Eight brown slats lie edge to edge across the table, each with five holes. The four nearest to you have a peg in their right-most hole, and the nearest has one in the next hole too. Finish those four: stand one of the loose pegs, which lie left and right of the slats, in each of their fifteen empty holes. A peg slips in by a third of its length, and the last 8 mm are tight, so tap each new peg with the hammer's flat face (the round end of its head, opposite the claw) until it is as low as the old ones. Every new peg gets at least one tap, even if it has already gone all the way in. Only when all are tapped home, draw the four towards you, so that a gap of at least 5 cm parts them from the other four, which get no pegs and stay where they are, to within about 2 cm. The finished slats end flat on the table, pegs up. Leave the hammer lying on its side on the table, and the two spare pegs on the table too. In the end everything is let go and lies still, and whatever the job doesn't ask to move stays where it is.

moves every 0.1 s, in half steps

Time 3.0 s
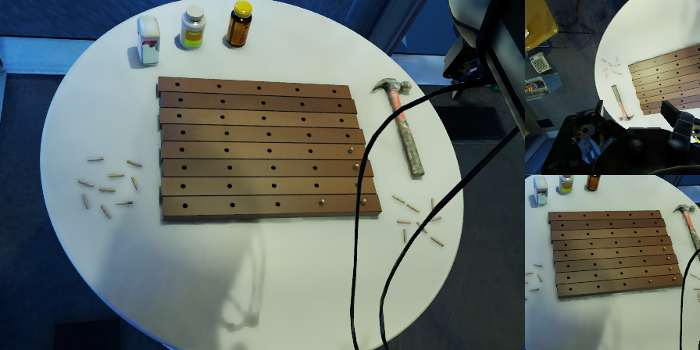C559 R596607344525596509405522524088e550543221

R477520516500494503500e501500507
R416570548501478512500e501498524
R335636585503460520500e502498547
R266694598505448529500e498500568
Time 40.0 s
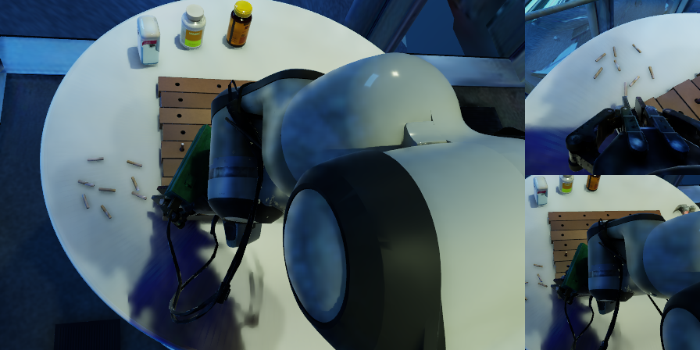C559 R496706351435572524535500594017e543561276

R494498499
hold
hold
hold
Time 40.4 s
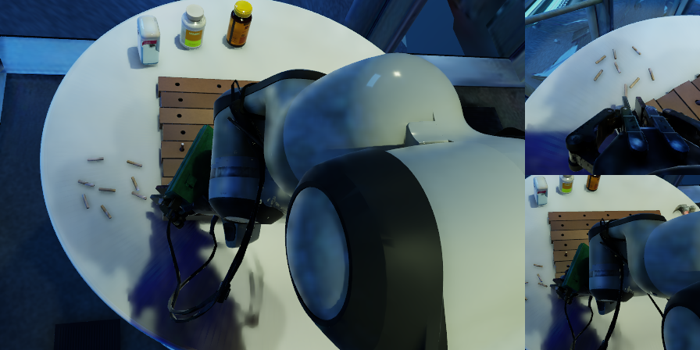C559 R495706351434571525535501594017e544561277

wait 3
R488510504
R478518507
R475522510
R473524514
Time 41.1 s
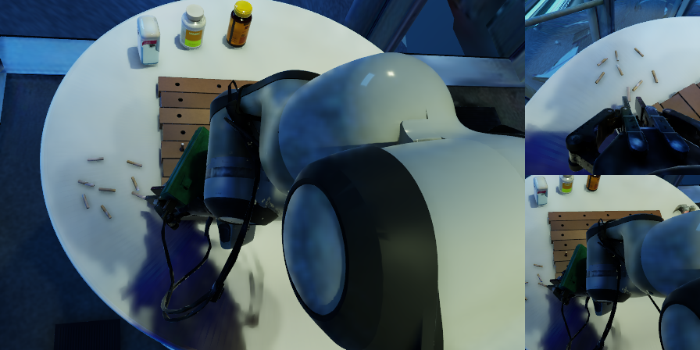C559 R492707350433570524535501594017e543562278

R475524517
R478520517
R484520515
R490522513
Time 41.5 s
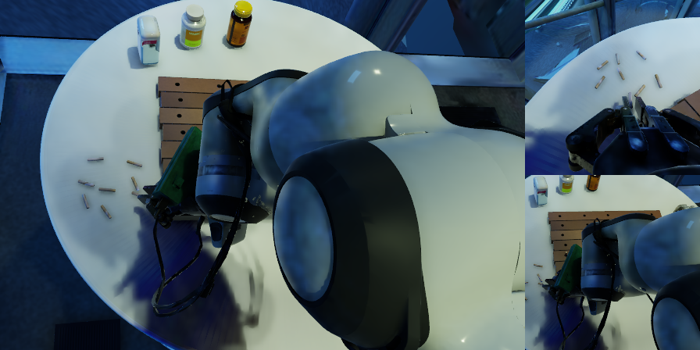C559 R489709351432569524535502594017e542564280

R496522511501500494500
R500522510499500493500
R502520509499500493500
R502518509499500493500
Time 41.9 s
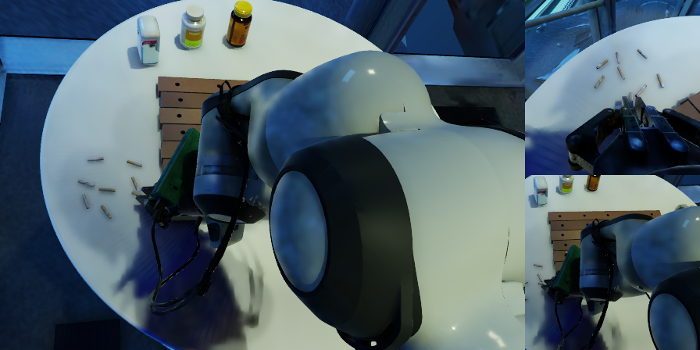C559 R488711352432569524535502594017e542566282

R502516509499500493500
R503514508499500493500
R503514508501500492500
R503514508501500492500
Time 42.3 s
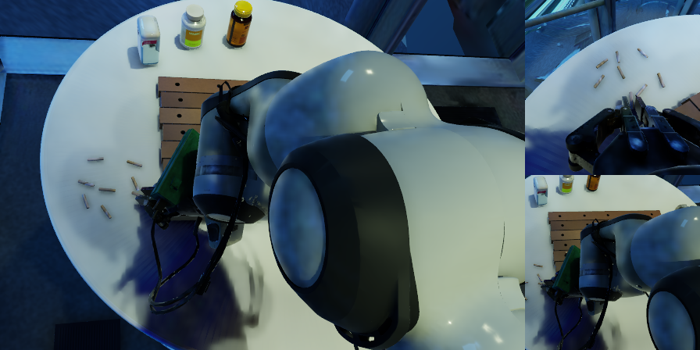C559 R488712352431569524534502594017e542566282

R503512508501502492500
R503512508499502493500
R505510506499502493500
R505510506499500493500
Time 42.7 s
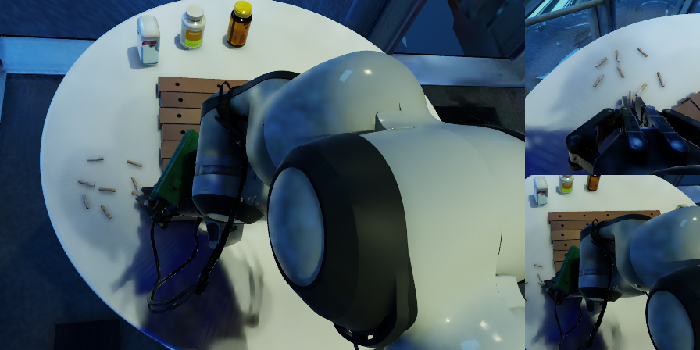C559 R488712352432569524535501594017e542567283

R502508506501500494500
R501506504
R502504503
R504504502
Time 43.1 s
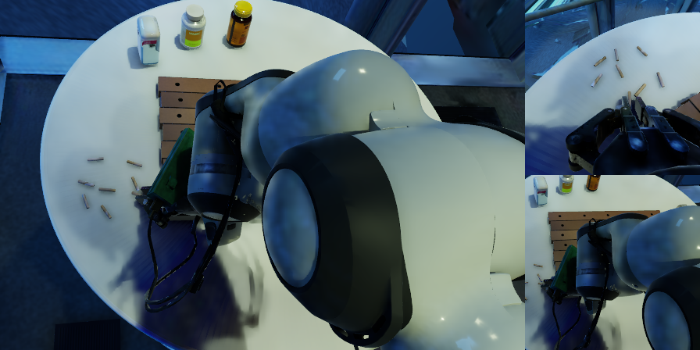C559 R488713353433571524534500594017e541567283

R504504499
R504504499
R504504499
R504504499
R504504499
R504504499
R504504499
R504502499499502498483
R504502499499502498483
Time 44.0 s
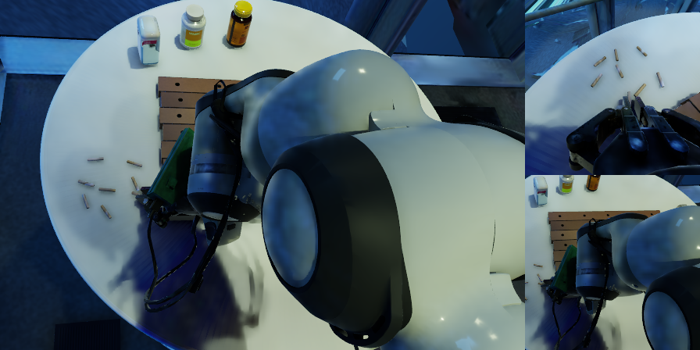C559 R488713353434571524535500594010e541567283

R504502499499502498485
R504502499500500500495
R504502499
R504502499
R504480499
R504456499
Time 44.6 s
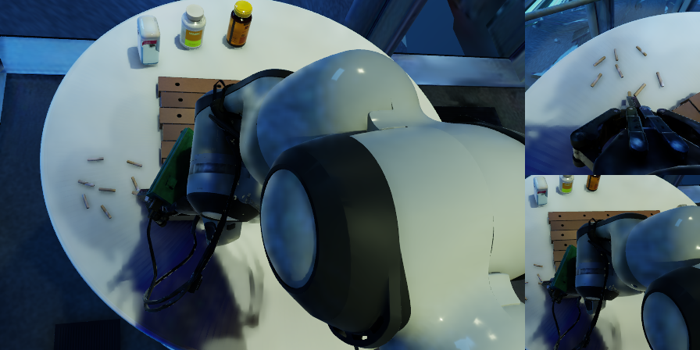C559 R488713353434571525535500594004e541566282

R506426501497500492496
R504396499494498487496
R505386496490496475496
R505388491487496464496
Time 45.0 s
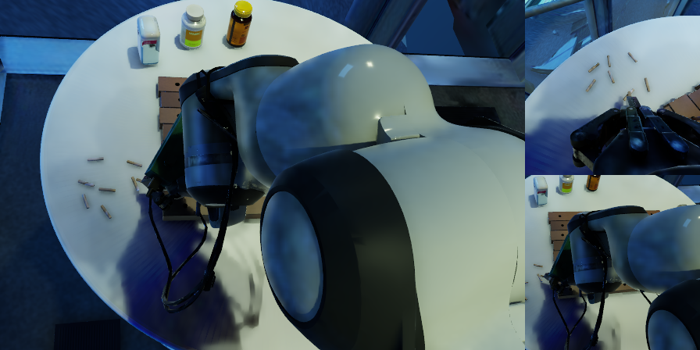C559 R490703357440577522535500594004e540562277

R511412489484496457496
R517436489483496452496
R525460490482496451496
R531474494482496451496
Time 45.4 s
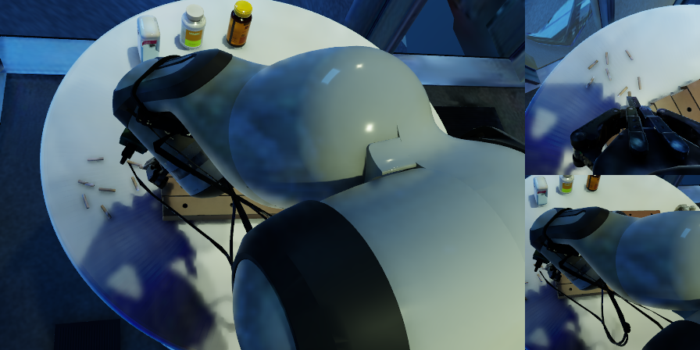C559 R491695358460591514531499595004e535557269

R533482497482498451496
R528484500480498452496
R527484502479498451496
R527484505479498451496
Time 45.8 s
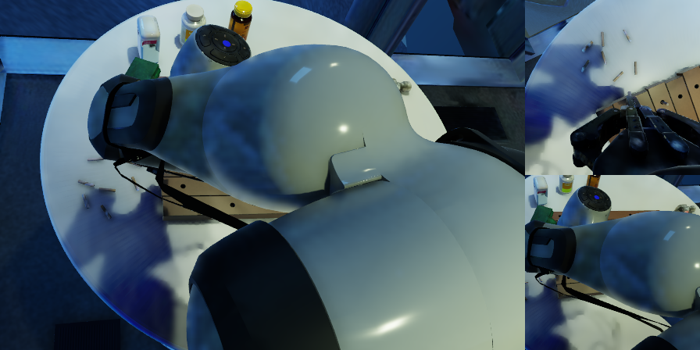C559 R495693360484599507529498596004e529557267

R527490509479498448496
R530496512479498448496
R531500516479498445496
R533500520479498445496
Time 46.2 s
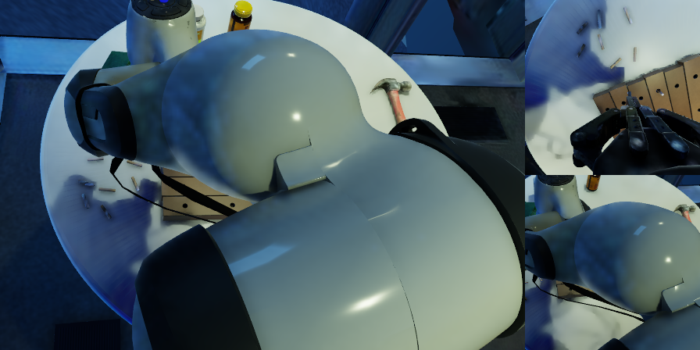C559 R497691361509600498527499596004e523560268

R533500522481498444496
R534500524483498442496
R534500524485498446496
R533500522486498447496
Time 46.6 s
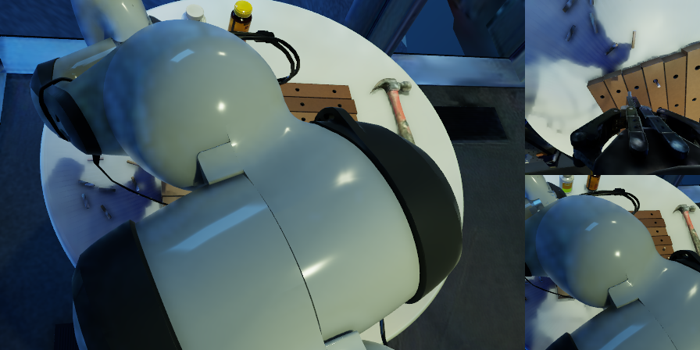C559 R500692364533594491524500597004e515568273

R532502521487500452496
R532502521488500456496
R530504519490500462496
R531504516490500465496
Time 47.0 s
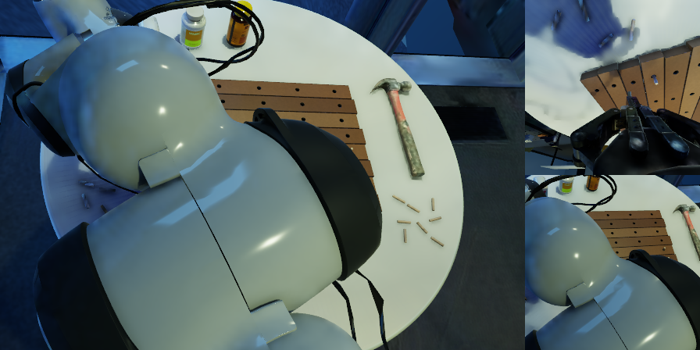C559 R501694366550586488523500597004e508577277

R530506515491500466496
R528508513492500468496
R527512512494502469496
R526514510493502472496
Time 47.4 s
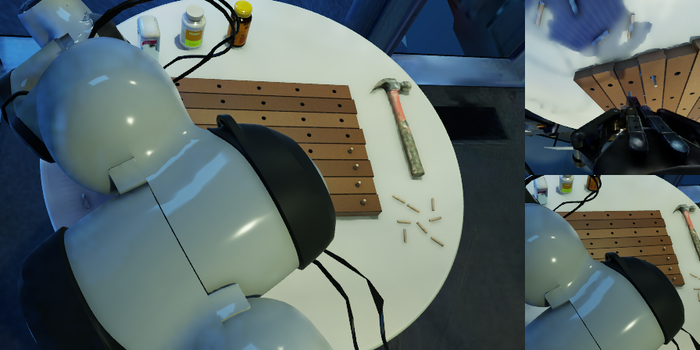C559 R503697367560579486522500598004e504585280

R523506507495502478496
R523504507495502481496
R524500504496502482496
R524498504495502484496
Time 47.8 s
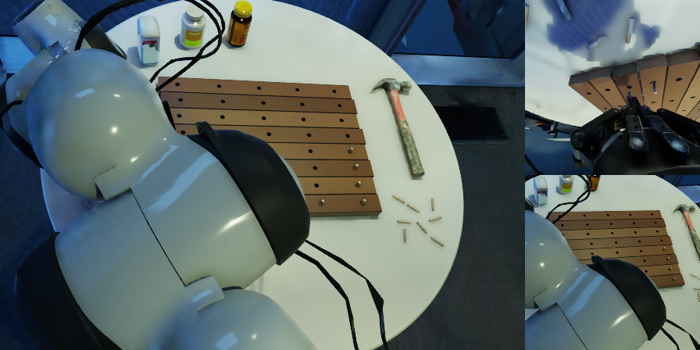C559 R503701368565575486521500598004e501590282

R522500503496502485496
R521502501497502487496
R522498498496504488496
R522494498497504490496
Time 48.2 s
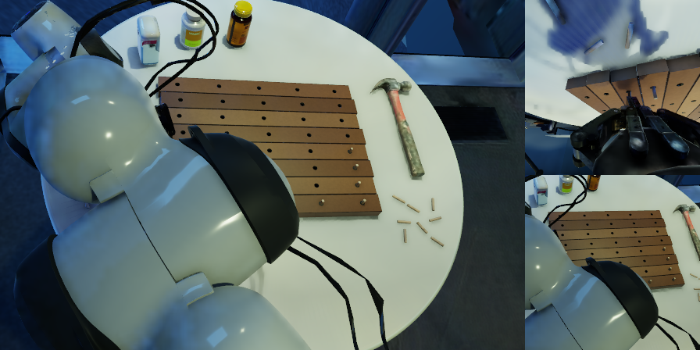C559 R504703369566573486521500598004e500593283

R522488498497504490496
R520486497498504491496
R520484497497504492496
R519484495497504492496
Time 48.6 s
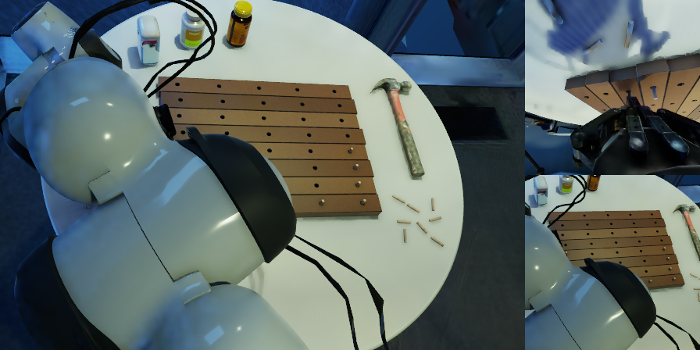C559 R504703369568572485522500598004e500594283

R516486498498502494496
R512492499
R507498499
hold
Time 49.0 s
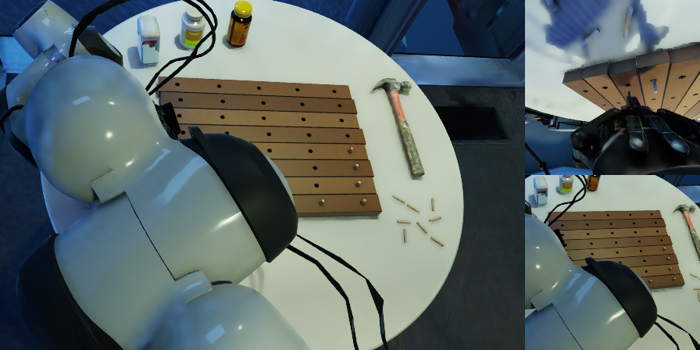C559 R506701369569570484522500597004e500594284

hold
R498502497
R496502498
R496502498
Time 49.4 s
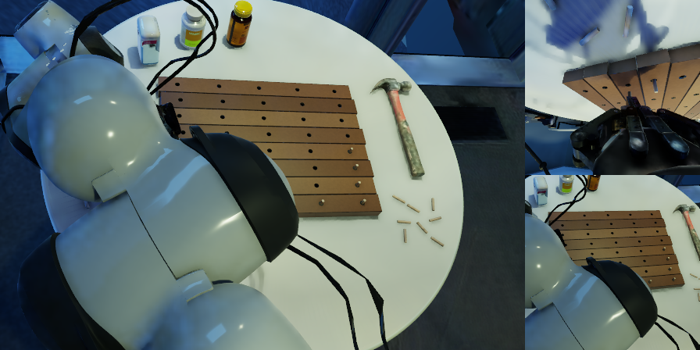C559 R506701369569570484522500597004e501594284

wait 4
R499502498
R499504498
R499506498
R499506498
R500508500
R500510500
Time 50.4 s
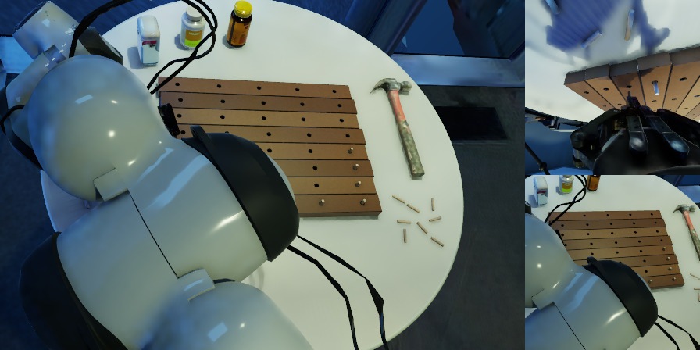C559 R506702368569570484522501597004e501594284

R501510502
R501512502
R501512502
R500510503
R500510503
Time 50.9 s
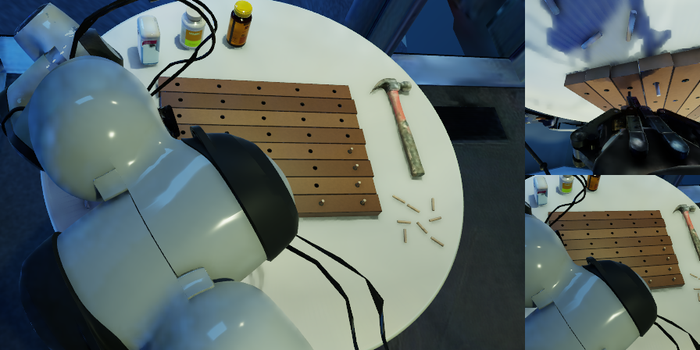C559 R506703368569570483523501597004e501595284

R500508503
R500508503
R498508504
R498506504
R498506504
R498504504
R498502504
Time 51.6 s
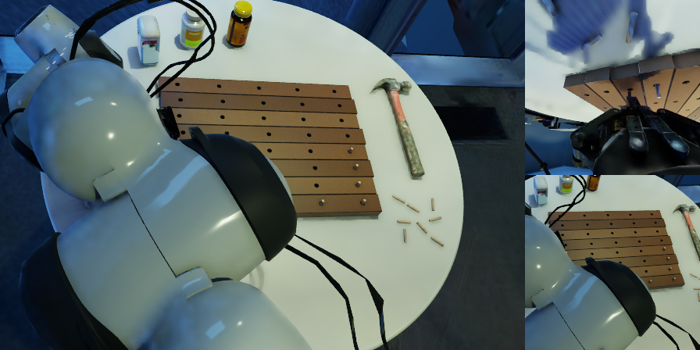C559 R506703368569570483522501597004e500595284

R498502504
hold
hold
hold
hold
hold
hold
R502502499
hold
hold
hold
hold
hold
R499500498
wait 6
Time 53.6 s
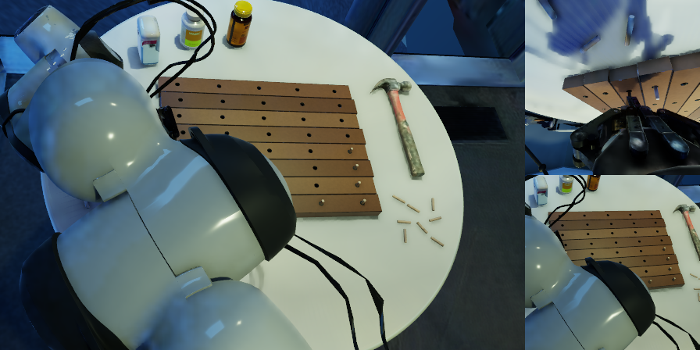C559 R506704368569571484522500597004e500596284

R496500498
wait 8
R503502500
hold
R500504500
R500504500
R500506500
R500506500
R498508501
R498510501
R498510501
R498508501
R500508500
R500508500
R500508500
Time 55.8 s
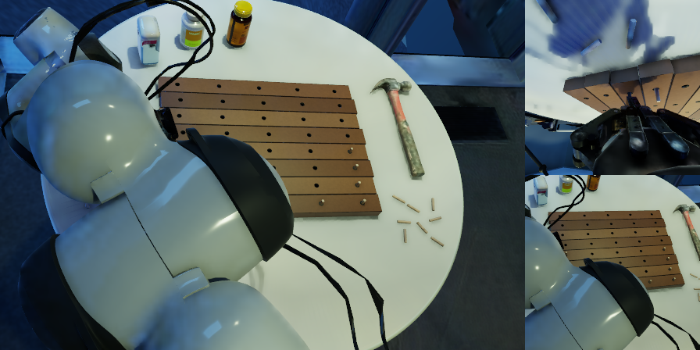C559 R506705368569570484522500597004e500596284

R500506500
hold
hold
R500496500
R500496500
R500496500
R500496500
R500496500
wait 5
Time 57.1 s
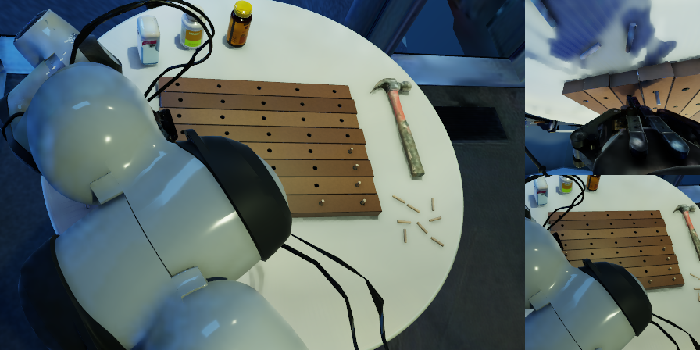C559 R505706368569571484522500598004e500597284

R502496499500500500514
R502496499500500500514
R502496499500500500513
R502496499
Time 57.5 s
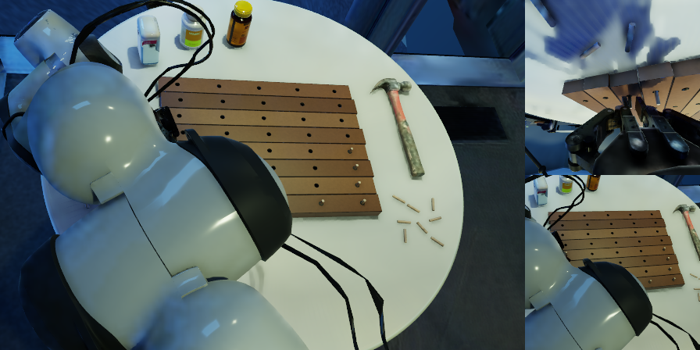C559 R505706369569571484522500598018e500597284

R502478499
R500460497
R499442496499500506500
R499430493501498512500
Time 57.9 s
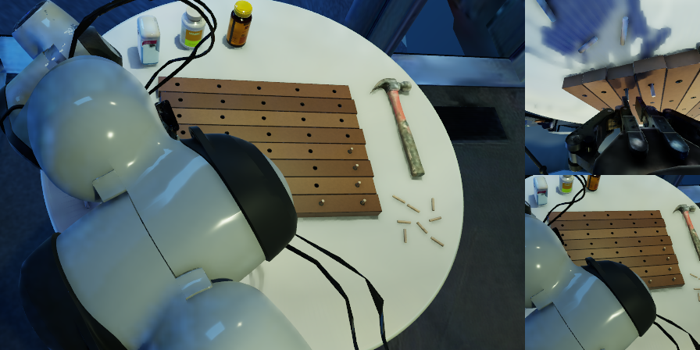C559 R505701370568572485523499597018e501594284

R496440485501496524500
R494454479502494534500
R489476473505490545500
R484490467506490549500
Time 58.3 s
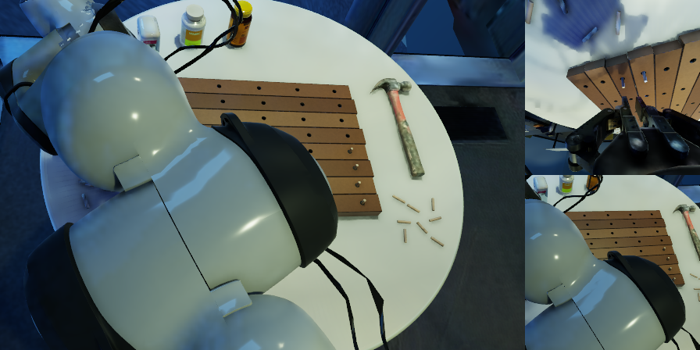C559 R503694371557581489522498598018e505583280

R479500461505488552500
R472502455505488555500
R471502457505488555500
R471500457507488553500
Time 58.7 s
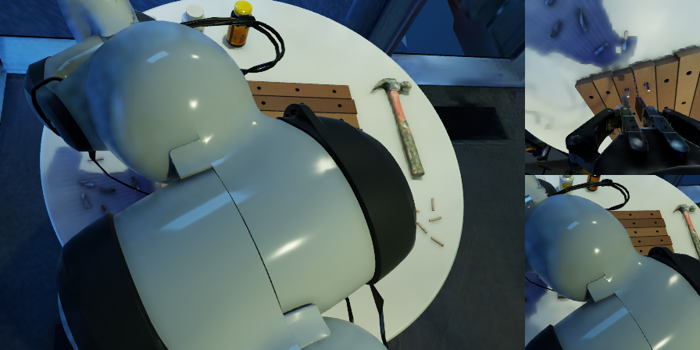C559 R499694368535594494519500598018e513571276

R472500458507488553500
R472498458507486553500
R471498460505486552500
R472498461507488551500
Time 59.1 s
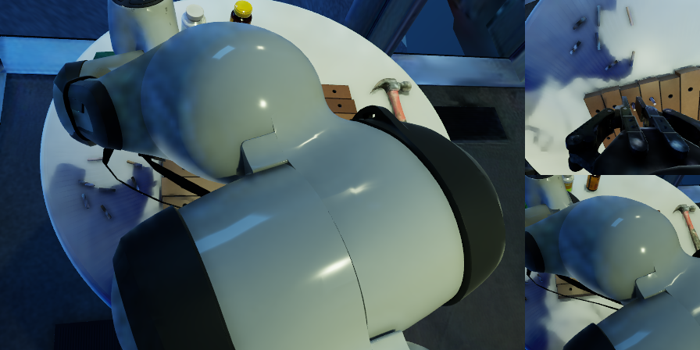C559 R495694365509600497515501599018e522564272

R473498465507488551500
R474498467508488549500
R477498467508488549500
R478496469508488549500
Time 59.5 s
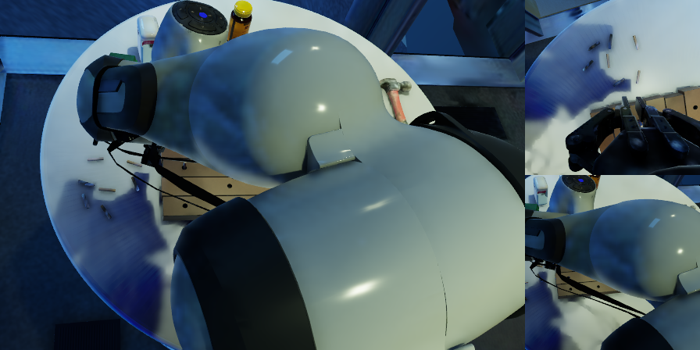C559 R490694362482598500511502599018e529560271

R478498469507488548500
R478500472509488547500
R477510475508490545500
R479518476508490545500
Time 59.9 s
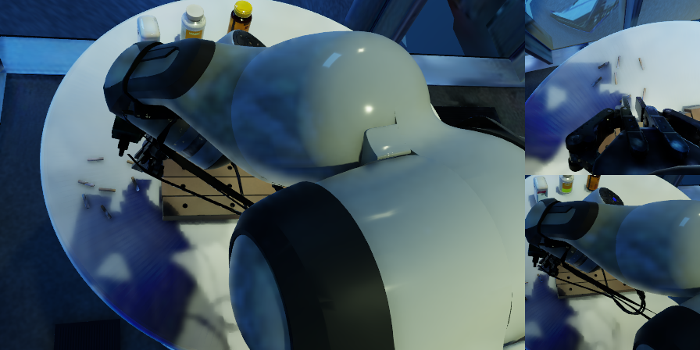C559 R485694359457590501507503600018e536559273

R481530479507492541500
R482544481505492539500
R481554482503492533500
R479556483501490530500
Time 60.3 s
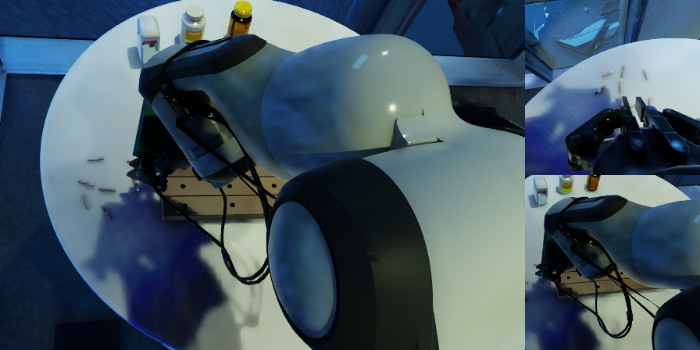C559 R483698356440580502504500600018e541561277

R483544488500492523500
R482538494500494520500
R482530499501496517500
R482528499500496516500
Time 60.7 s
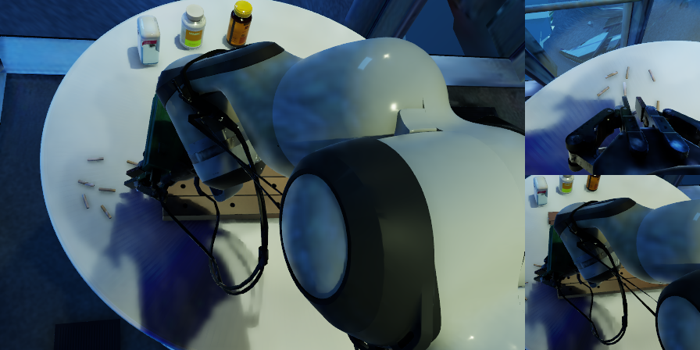C559 R482703355434575501502500600018e544565281

R486524498500496513500
R487526500500496510500
R489526499500496510500
R489524499499496508500
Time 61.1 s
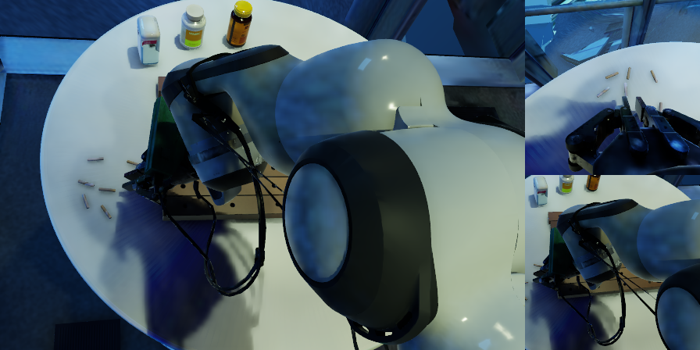C559 R481705355431573501501500600018e545567283

R490522497499498508500
R492520499499498506500
R493516498
R494514499
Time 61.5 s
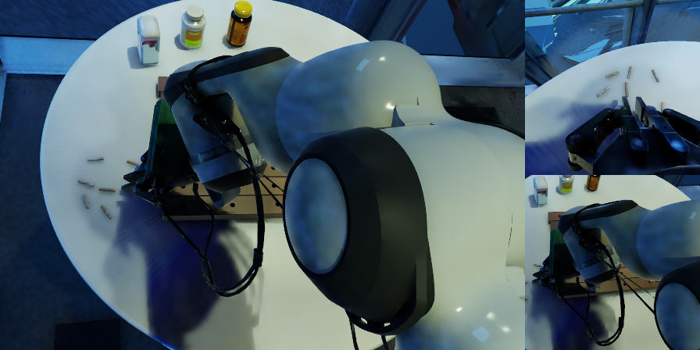C559 R481707355431572500501501600018e545568285

R494512499
R494510499
R495510497
R495510497
R496510498
R497508500
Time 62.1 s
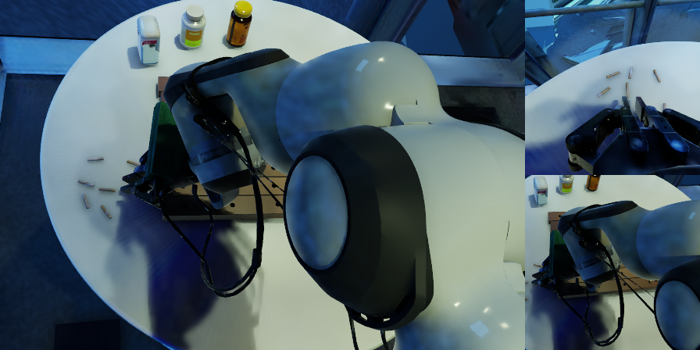C559 R480708354430571500500501600018e545569286

R498504501
hold
hold
hold
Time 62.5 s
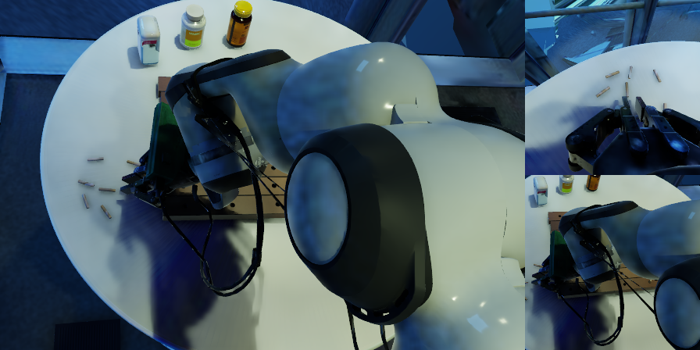C559 R480708355429571500500501600018e546570286

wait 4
R486502498500498500500
R473504498
R473504498
R470510501500496500500
R474516503
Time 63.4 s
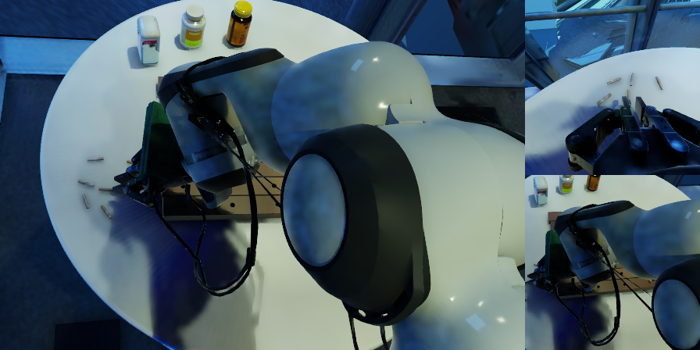C559 R476708354428570499498501600018e545570287

R477520503
R482524504
R487526506
R492524506
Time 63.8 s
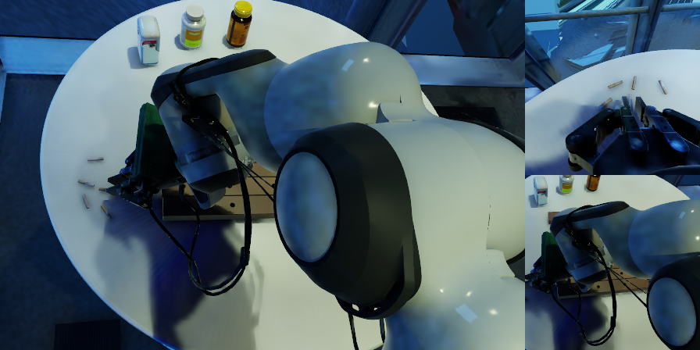C559 R474709354428569497497501600018e544572288

R495524507
R498522507
R498520507
R498518507
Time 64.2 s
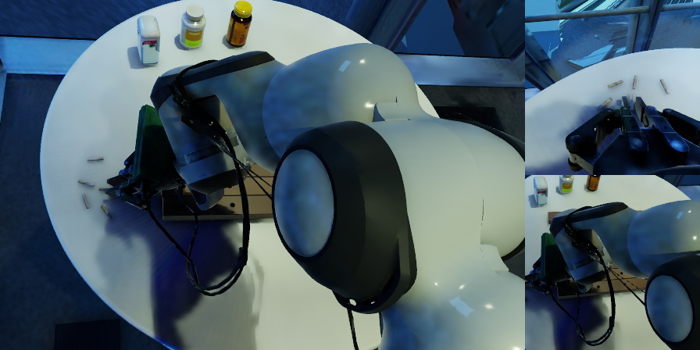C559 R473711354427569497497502600018e544573289

R499518506503500495500
R499518506503500495500
R499518506502500493500
R501516507502500493500
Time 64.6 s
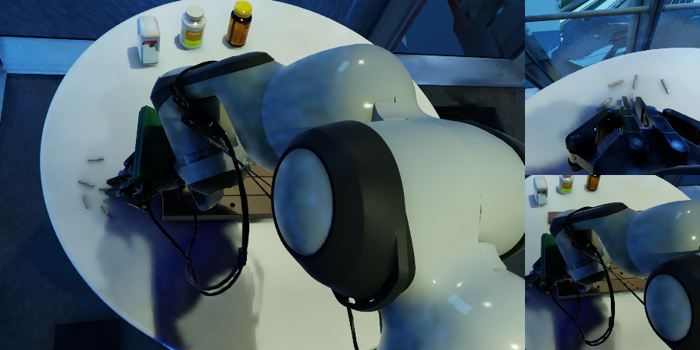C559 R473711354427569497497501600018e544574289

R501516507502502493500
R502516506502502493500
R502516506502502493500
R501514504
R500508503
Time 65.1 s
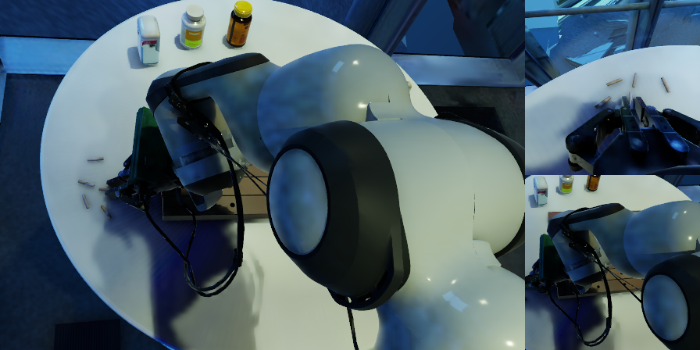C559 R473713354429570498497500600018e544574290

R502504503
R502502503
R503502500
R503502500
R503502500
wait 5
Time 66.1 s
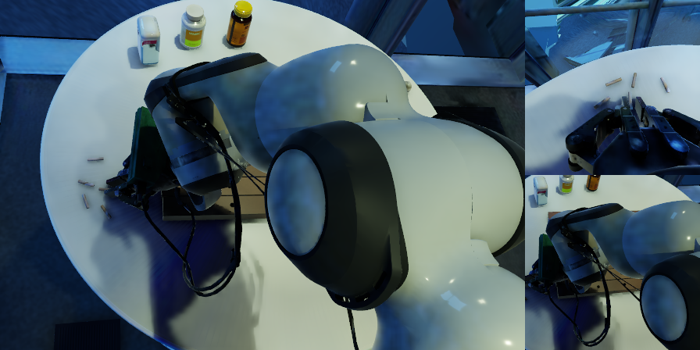C559 R473713355429571498498500600018e543574290

R503502500500500500482
R503502500500500500482
R503502500500500500484
R502502499500500500495
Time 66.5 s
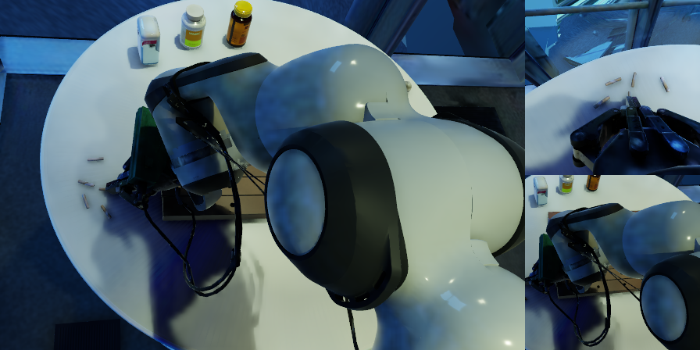C559 R473713355429571498498500600004e543574290

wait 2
R502478499
R502456499
R504424499499498493496
R503394498499496486496
